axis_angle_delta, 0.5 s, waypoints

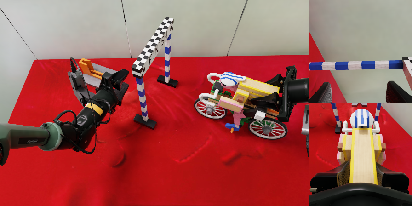R 333 -269 196, 32 68 -65, 90 -43 0, 37. L 411 104 183, 85 -51 -13, 7 -13 99, 51. Camera 13 -3 693, 52 3 -85, -1 -100 -4

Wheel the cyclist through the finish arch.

right position: 1.0 2.4 -0.2; rotation: -0.76 0.54 0.35 1.3; gripper: 3.6
left position: 0.0 0.0 -0.1; rotation: -0.59 -0.58 -0.56 0.4; gripper: 5.2
